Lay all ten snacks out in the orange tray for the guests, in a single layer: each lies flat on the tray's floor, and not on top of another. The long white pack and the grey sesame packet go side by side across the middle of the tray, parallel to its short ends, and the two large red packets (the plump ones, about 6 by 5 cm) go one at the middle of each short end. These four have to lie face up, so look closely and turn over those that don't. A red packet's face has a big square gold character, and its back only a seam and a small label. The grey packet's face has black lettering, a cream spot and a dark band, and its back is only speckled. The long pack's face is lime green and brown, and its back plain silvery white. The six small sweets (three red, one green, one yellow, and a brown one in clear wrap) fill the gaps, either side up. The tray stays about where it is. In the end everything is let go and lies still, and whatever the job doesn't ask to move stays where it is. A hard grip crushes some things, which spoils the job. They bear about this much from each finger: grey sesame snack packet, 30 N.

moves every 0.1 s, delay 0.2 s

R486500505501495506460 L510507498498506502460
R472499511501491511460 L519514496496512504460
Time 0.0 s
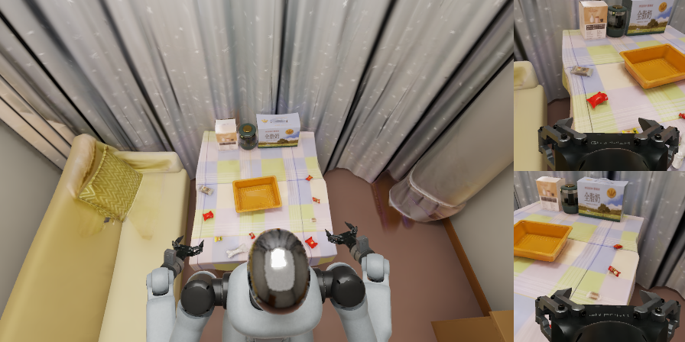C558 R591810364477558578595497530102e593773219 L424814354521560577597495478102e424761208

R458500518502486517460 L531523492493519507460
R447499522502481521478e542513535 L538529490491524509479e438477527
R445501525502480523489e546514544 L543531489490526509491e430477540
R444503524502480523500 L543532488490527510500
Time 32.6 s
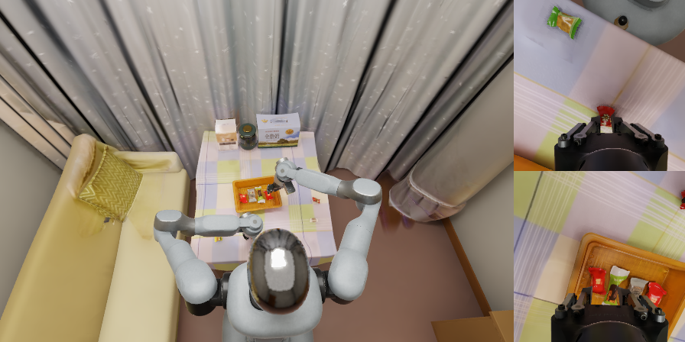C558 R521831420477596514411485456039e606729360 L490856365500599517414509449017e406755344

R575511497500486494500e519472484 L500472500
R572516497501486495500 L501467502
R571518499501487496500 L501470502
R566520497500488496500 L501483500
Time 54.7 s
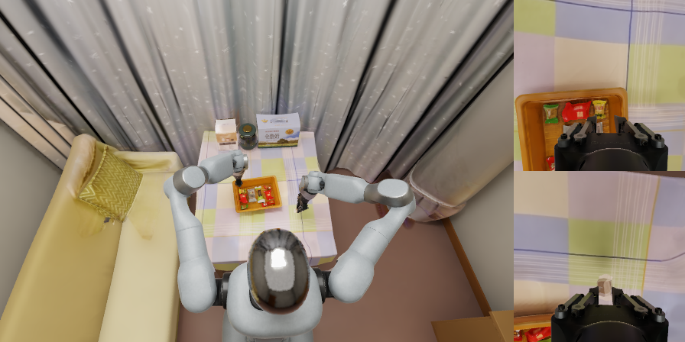C558 R545834395484598492506493400019e617711352 L466830431498599514489486598028e429699359

R433491520498497500490e439495533 L451503457498501500540
R432496520497497500490e433498530 L452502461499500500540
R434499522498496499490 L465500469500501499532
R433500522498497500490 L475500476500501499519
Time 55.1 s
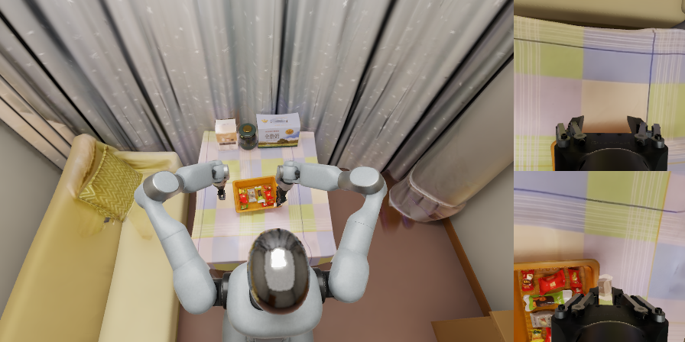C558 R521830401485598488510490401019e597710363 L448830417498599514490486598076e413692350

R442515518497497500490 L489500488500500500506e494493492
R452528516498498500490 L496500496e502495499
R475540509
R491544503
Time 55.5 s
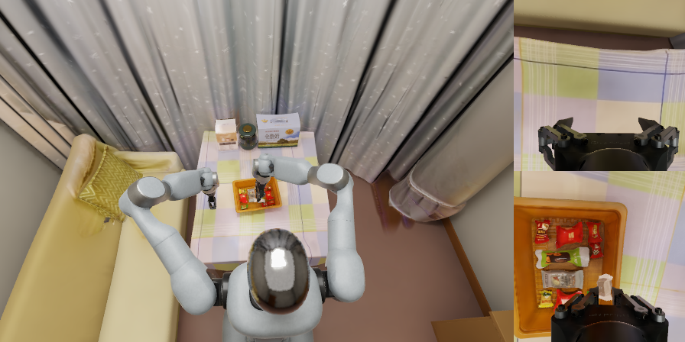C558 R496833408486598484515486402019e572716370 L440830409499599514490486599102e405689344

R501540501
R500533499
R499523500e499524498
R500517499e502521498
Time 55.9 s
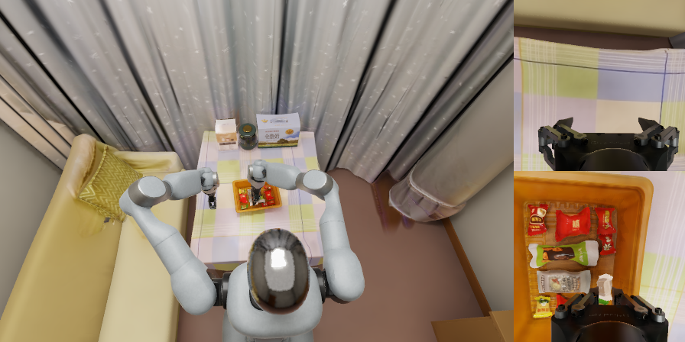C558 R492850410486598484515486402019e563729371 L440830409499599514490486599102e406689344

R498508497499501501514
R500502499499500501509
R500500500500500500506
hold
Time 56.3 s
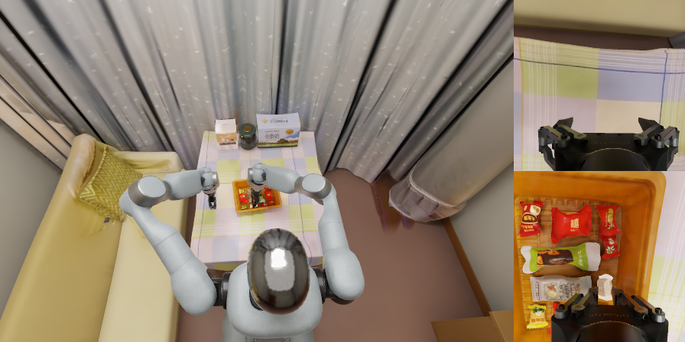C558 R492854410486598483516486402024e563734370 L440830409499599514490486599102e406689344

hold
hold
hold
hold
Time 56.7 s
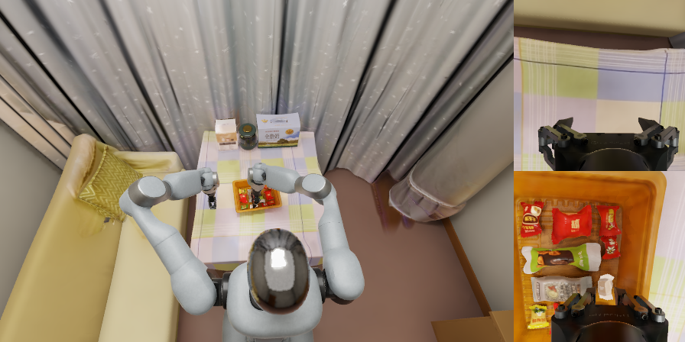C558 R492854410486598484516486402028e563733370 L440830409499599514490486599102e406689344

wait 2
R500482500
R500463500
R509442503
R519434502
R546456502500500501540
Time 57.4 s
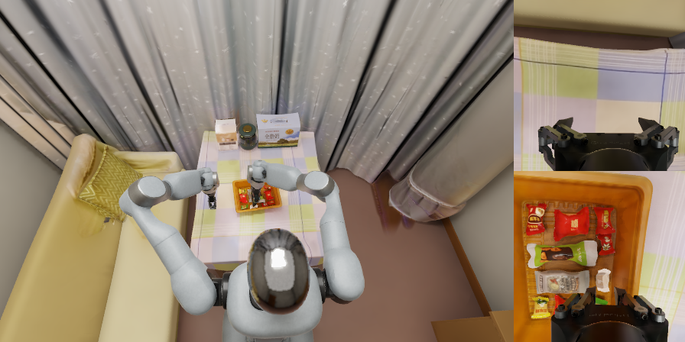C558 R493842409487598483516485402028e569726370 L440830409499599514490486599102e406689344

R566481501500500501540
R579498499499501499540
R575498499500500500540
R558499499500500500533
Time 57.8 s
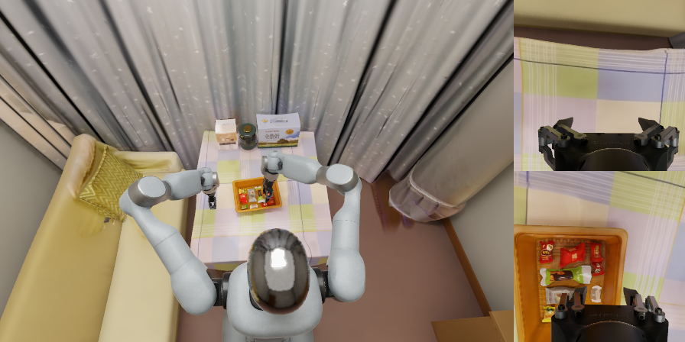C558 R513830410486598483516486402063e584715368 L440830409499599514490486599102e406689344

R545500499499501500520
R521499499500500500508
R509499501
hold
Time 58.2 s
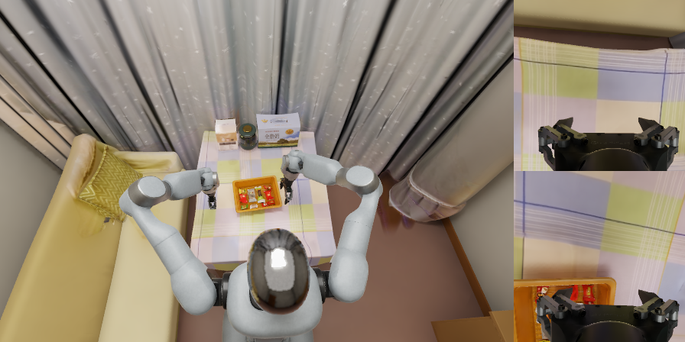C558 R535830411486598483515485402101e598712364 L440830409499599514490486599102e406689344

hold
hold
hold
hold
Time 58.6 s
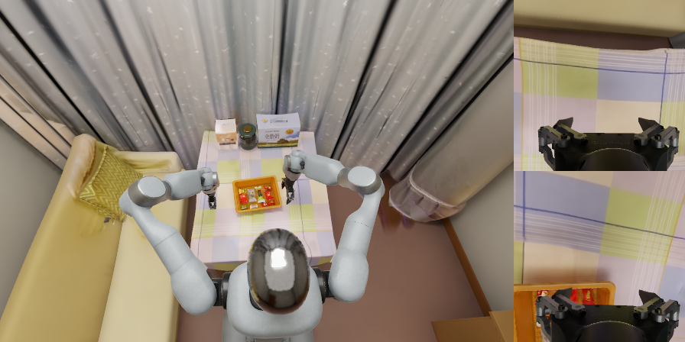C558 R535830410486598483516486402101e599712363 L440830409499599514490486599102e406689344

hold
hold
hold
hold
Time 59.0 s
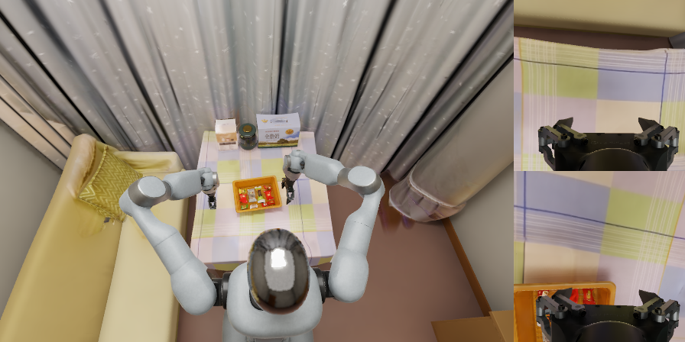C558 R535830411486598484516486402101e599712363 L440830409499599514490486599102e406689344

hold
hold
hold
hold
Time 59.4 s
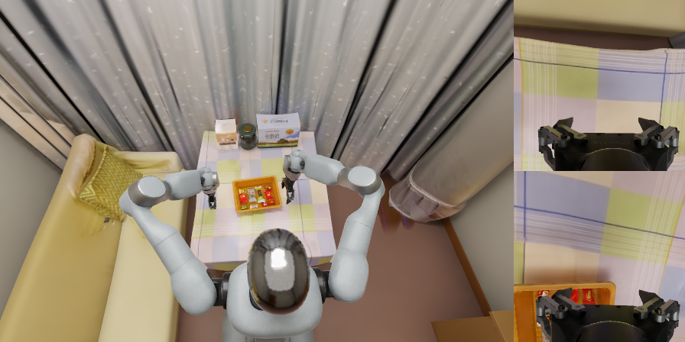C558 R535830411486598484516486402101e600712363 L440830409499599514490486599102e406689344

hold
hold
hold
hold
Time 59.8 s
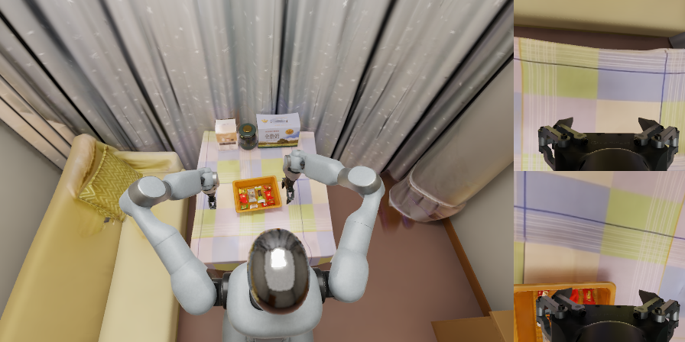C558 R535830411486598484516486402101e600712363 L440830409499599514490486599102e406689344

done
